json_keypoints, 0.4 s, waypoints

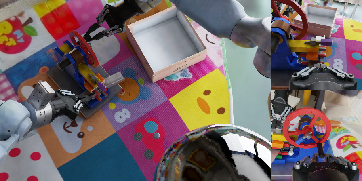R 622 -7 142, 3 87 -49, 95 14 29, 18. L 456 57 97, 22 -67 -71, -95 -32 1, 3. Camera 33 93 1113, 35 -15 -92, -40 -92 0
{"right": {"points": [618.8, -111.6, 200.6, 603.9, -9.8, 136.0, 639.9, -4.5, 147.2]}, "left": {"points": [429.3, 136.8, 182.0, 445.0, 52.8, 97.0, 467.0, 60.3, 96.8]}}

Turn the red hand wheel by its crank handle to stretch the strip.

{"right": {"points": [580.1, -122.5, 182.0, 573.2, -19.7, 119.6, 592.1, -16.8, 125.5]}, "left": {"points": [429.1, 135.3, 182.9, 446.1, 51.3, 98.4, 465.0, 57.7, 98.2]}}
